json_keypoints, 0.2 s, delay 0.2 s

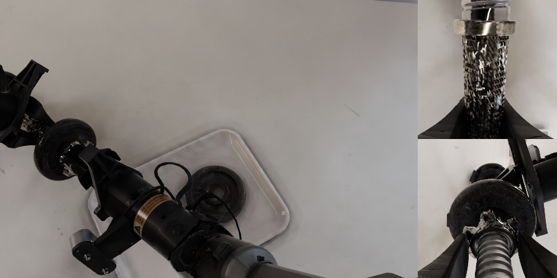R 331 174 104, 54 79 -29, 12 27 96, 42. L 399 266 62, 17 -41 -90, 82 -44 35, 23. Camera 92 -18 647, 48 5 -88, 11 -99 0
{"right": {"points": [266.3, 79.2, 138.4, 327.3, 166.2, 74.6, 334.4, 182.6, 133.7]}, "left": {"points": [378.3, 314.3, 170.0, 416.3, 256.1, 69.9, 381.1, 274.9, 54.7]}}

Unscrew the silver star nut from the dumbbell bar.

{"right": {"points": [267.3, 78.6, 138.0, 320.3, 167.1, 62.4, 341.6, 182.3, 146.7]}, "left": {"points": [377.2, 312.3, 170.0, 404.6, 258.1, 66.0, 388.2, 267.2, 58.9]}}
